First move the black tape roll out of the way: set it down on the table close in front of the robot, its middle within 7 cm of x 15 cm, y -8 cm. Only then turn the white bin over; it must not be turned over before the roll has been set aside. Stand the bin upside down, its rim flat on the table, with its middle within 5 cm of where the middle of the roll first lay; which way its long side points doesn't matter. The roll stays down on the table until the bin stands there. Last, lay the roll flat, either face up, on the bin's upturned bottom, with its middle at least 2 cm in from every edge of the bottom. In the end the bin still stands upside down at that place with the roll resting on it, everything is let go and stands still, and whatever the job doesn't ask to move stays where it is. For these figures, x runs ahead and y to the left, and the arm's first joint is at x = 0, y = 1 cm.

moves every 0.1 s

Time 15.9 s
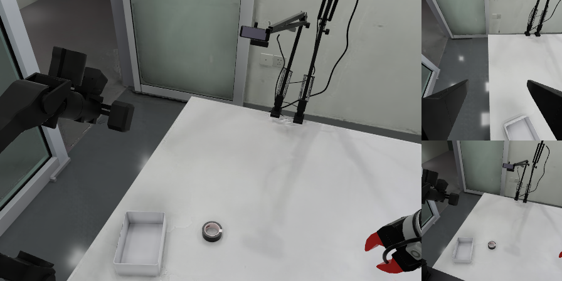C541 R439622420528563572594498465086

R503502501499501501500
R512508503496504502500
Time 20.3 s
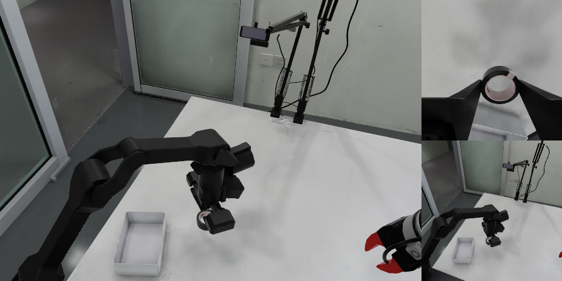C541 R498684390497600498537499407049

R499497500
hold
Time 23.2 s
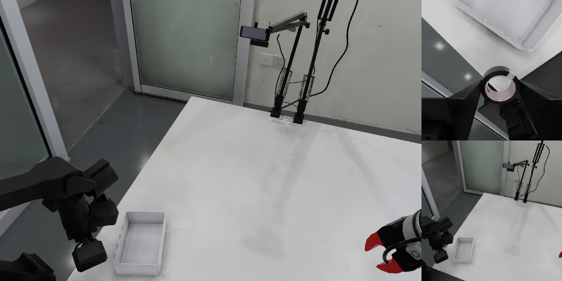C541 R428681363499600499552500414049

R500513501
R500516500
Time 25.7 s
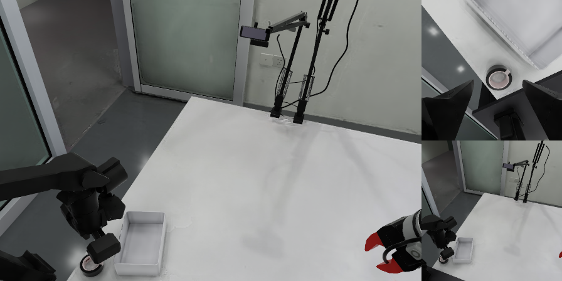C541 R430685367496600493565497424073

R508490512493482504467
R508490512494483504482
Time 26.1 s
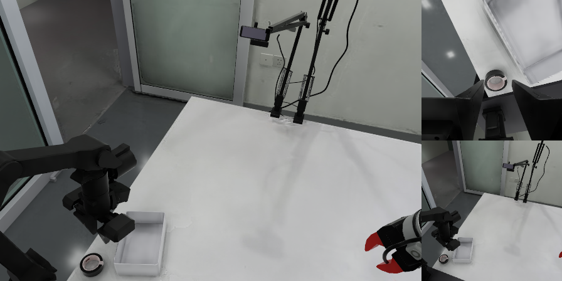C541 R434681373494598483584495446040

R508490512493482503500
R508490512494482504500
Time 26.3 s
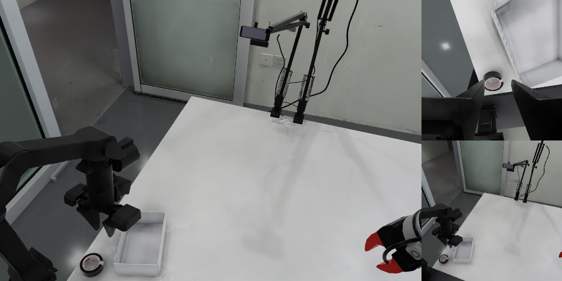C541 R435679375495597478590495457039

R508490512494482504500
R508491512494482504500
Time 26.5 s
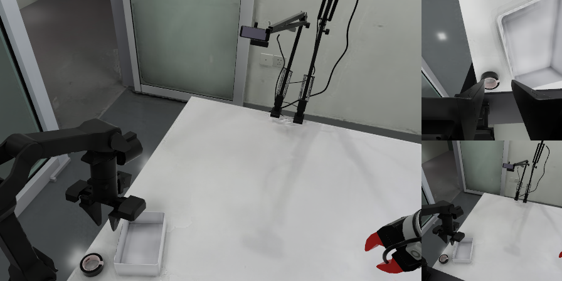C541 R437677378495596473595496468039

R508490512494482503500
R508490512494482503500
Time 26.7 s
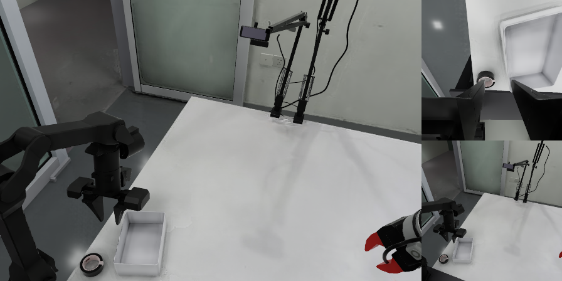C541 R439675380496595469598497481039

R508490511493482504500
R507493509495486503500
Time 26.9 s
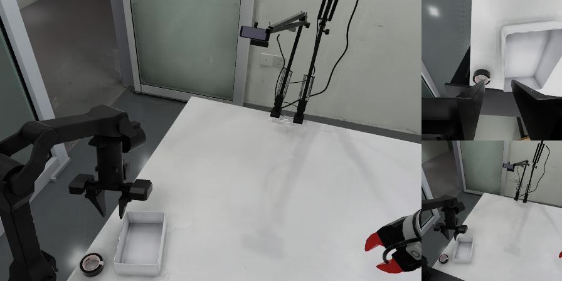C541 R440673382498593464600499493039

R505494507497490502500
R502498503498496501500
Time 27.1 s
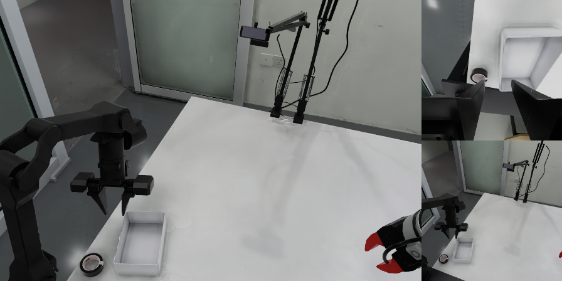C541 R441673384499593463600500498039

hold
hold
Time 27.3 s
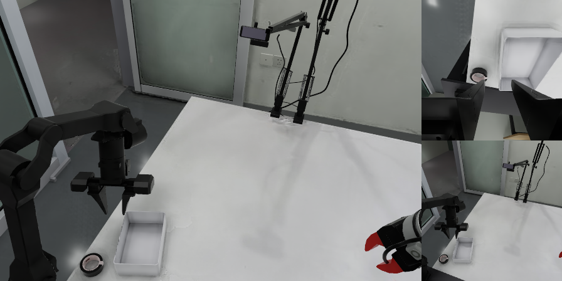C541 R441673384499593462600501499039

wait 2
R502505501497500500500
R503511502493499500500
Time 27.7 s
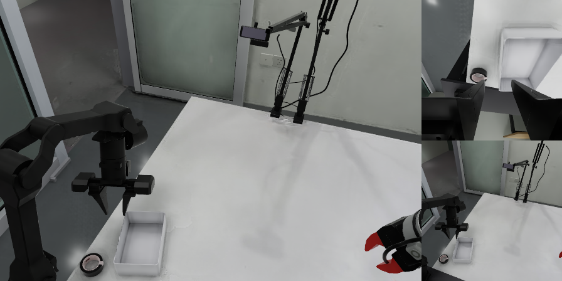C541 R441674384499591460600501499039

R502510502494499500500
R502510501494499500500
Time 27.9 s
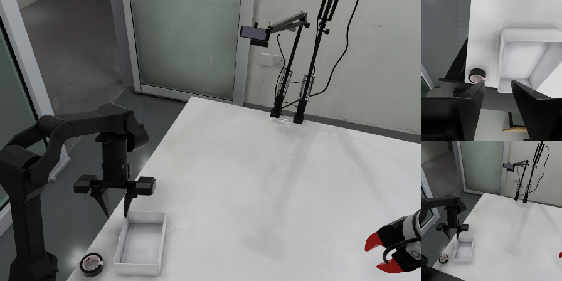C541 R442676384499590456600501500039

R503512502493500500500
R504514502492500500500
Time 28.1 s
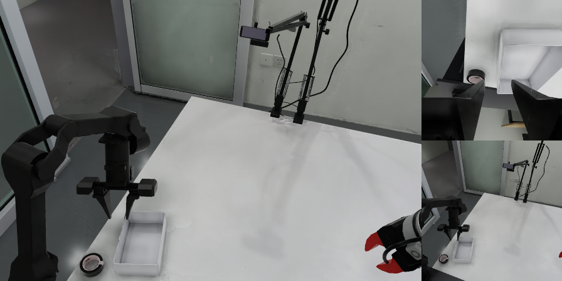C541 R442679385499587451600501500039

R504514502492500500500
R503511502493499500500
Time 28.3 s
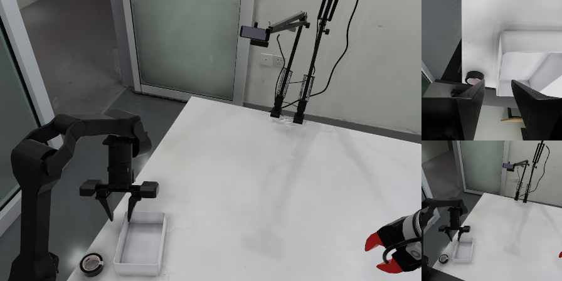C541 R443682385499584446600501500039

R502511501494499500483
R501513500494500500483
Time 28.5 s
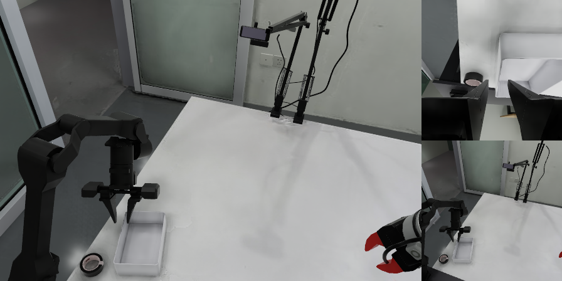C541 R443683385500583444600500500028

R501515500494500500494
R501513501495500500507
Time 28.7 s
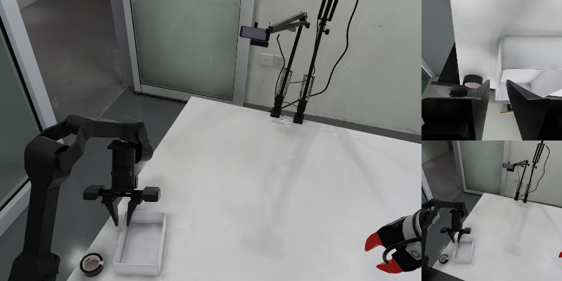C541 R443687385500580439600501500023

R500512500497500500500
R500512500
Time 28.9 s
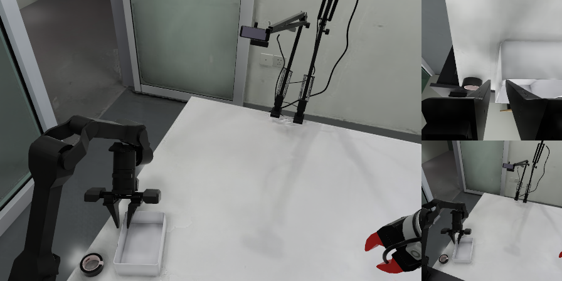C541 R443689385500579438600501500021

R500507500499500500478
R500503500499500500478
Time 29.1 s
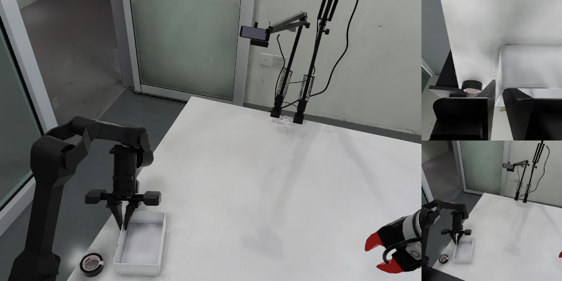C541 R443690385500578438600501500004

R500500500500500500492
hold
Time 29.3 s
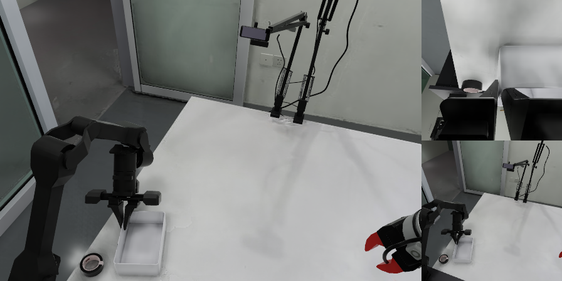C541 R443690385500578438600500500001

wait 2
R501495500501500499499
R502489500
